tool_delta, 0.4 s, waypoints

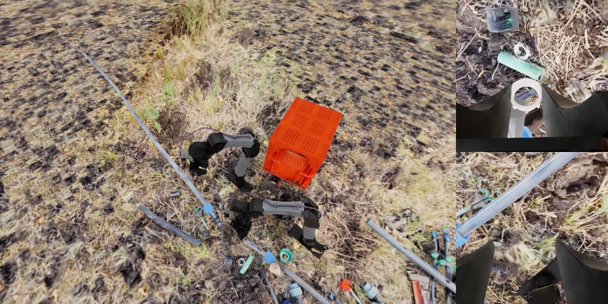R -167 1020 631, -58 81 -4, -9 -1 100, 68. L 74 1188 317, -38 85 -35, 38 49 78, 31. Camera 1324, 0 81 59, 100 0 0

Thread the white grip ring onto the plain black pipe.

R500500500500500500501 L502482483507506495469
